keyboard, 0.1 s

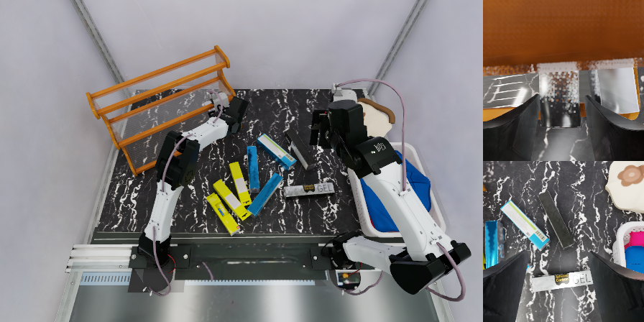R 234 638 469, 1 54 84, 100 1 -2, 68. L -99 893 701, -35 60 72, 89 -1 45, 51. Camera 941, -2 86 51, 100 2 0

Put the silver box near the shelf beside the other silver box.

R> x1 L> z6
